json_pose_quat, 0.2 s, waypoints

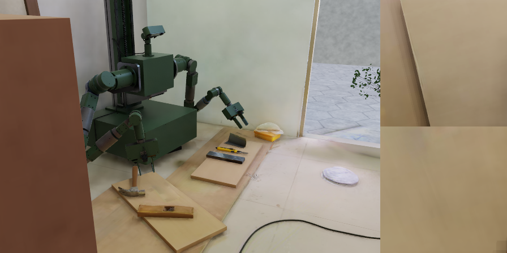R 293 -381 116, 16 2 -99, -65 -75 -12, 59. L 425 420 145, 70 -5 -71, -11 -99 -4, 64. Camera 1295 -1476 885, -53 78 -34, 83 56 0
{"right": {"position": [0.293, -0.381, 0.116], "rotation": [0.039, -0.933, 0.351, -0.072], "gripper": 0.059}, "left": {"position": [0.425, 0.420, 0.145], "rotation": [0.001, 0.923, -0.060, 0.379], "gripper": 0.064}}

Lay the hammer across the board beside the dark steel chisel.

{"right": {"position": [0.266, -0.430, 0.108], "rotation": [0.038, -0.916, 0.394, -0.069]}}
